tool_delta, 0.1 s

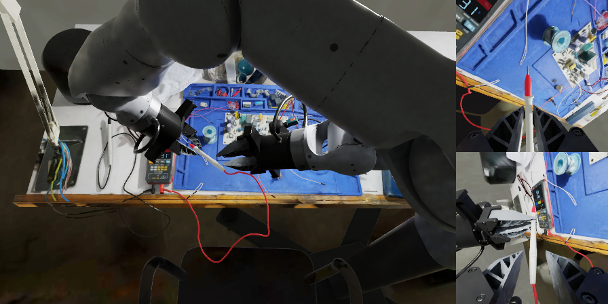R -6 625 310, -87 49 10, 47 86 -20, 28. L -61 654 343, 56 83 -8, 60 -33 73, 11. Camera 762, 0 89 46, 100 0 0

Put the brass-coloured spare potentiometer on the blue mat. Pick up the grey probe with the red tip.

R501499512500500501496 L492509500499500500489
